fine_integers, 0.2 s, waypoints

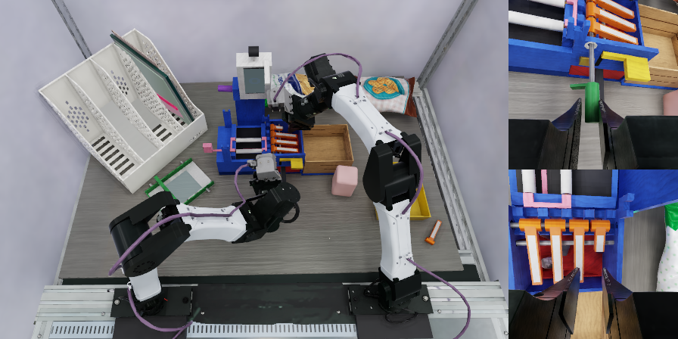R 470 -70 138, 13 63 -76, 98 0 17, 22. L 307 -21 108, 94 -9 -34, 0 -96 27, 15. Camera -140 21 964, 49 2 -87, -1 -100 -2
47015,-7042,13845,-18158,-19374,-8307,2183,30657,-2081,10841,23924,2310,16569,1529

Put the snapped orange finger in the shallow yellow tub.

47623,-6694,13836,-17987,-19515,-8616,2183,30657,-2081,10841,23932,2304,16545,0
